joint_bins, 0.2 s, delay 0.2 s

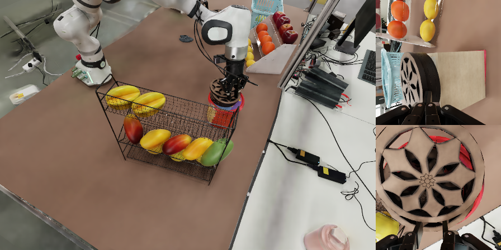R joints 6 35 3 -82 -21 128 -118, 773 -461 209, 26 -23 -94, 65 76 -1, 32. L joints -42 16 -27 -127 58 100 -56, 354 200 186, 60 57 -56, -40 -39 -83, 0. Camera 855 -1143 871, -23 54 -81, 88 47 6

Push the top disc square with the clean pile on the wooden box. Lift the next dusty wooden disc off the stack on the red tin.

128 128 128 128 128 128 128 96 128 128 128 128 128 128 128 0
